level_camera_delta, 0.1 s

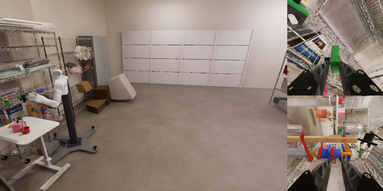R -1589 1066 2275, -47 0 -88, -1 -100 0, 23. L -1791 817 2052, -90 25 36, 5 -76 65, 24. Camera 1026, 0 35 94, 100 0 0

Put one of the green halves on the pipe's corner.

R500500500500500500501 L500500500500500500476
